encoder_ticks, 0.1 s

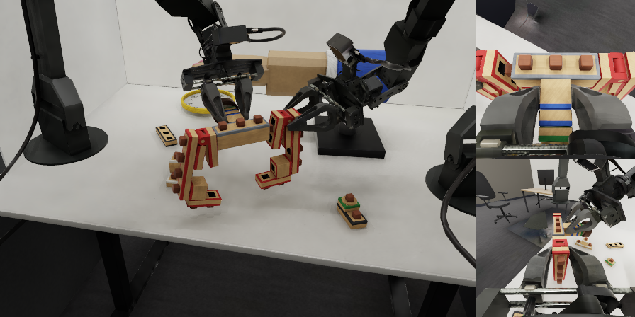R joints 15 17 45 69 81 -154, 178 -44 183, -48 83 -28, 86 51 4, 31. L joints -30 5 35 -39 77 137, 156 61 185, -57 -37 -73, -52 85 -3, 31. Camera -451 -73 476, 84 17 -52, 20 -98 0
2214,2242,2555,2837,2972,292,31,1710,2102,2446,1608,2923,3609,31

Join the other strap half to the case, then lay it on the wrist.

2211,2252,2556,2837,2967,282,0,1714,2101,2449,1611,2922,3611,0
